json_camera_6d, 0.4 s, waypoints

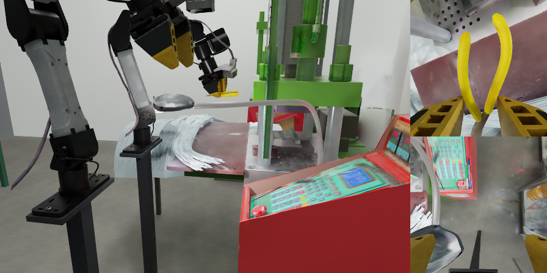R -43 -133 480, 46 87 17, -18 28 -94, 94. L 58 -166 1038, 41 85 32, -46 50 -73, 33. Camera 298, 0 -97 -26
{"right": {"position": [-0.043, -0.133, 0.480], "rotation": [0.870, -0.403, -0.284, -0.180, 0.277, -0.944], "gripper": 0.094}, "left": {"position": [0.058, -0.166, 1.038], "rotation": [0.786, -0.150, -0.599, -0.464, 0.497, -0.733], "gripper": 0.033}}

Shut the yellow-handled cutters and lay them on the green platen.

{"right": {"position": [-0.043, -0.133, 0.480], "rotation": [0.870, -0.404, -0.284, -0.180, 0.277, -0.944], "gripper": 0.094}, "left": {"position": [0.073, -0.233, 1.017], "rotation": [0.479, -0.082, -0.874, -0.696, 0.572, -0.434], "gripper": 0.000}}
